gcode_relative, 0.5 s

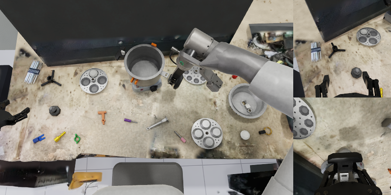R 487 -99 126, 8 17 -98, -88 47 1, 30. L 362 444 170, 76 -28 -58, -35 -94 -2, 72. Camera 146 0 849, 34 0 -94, 0 -100 0

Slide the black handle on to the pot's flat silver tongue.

T1 G91 G1 X1.0 Y0.5 Z0.9 A0.5 B-0.9 C-0.6 S0.0
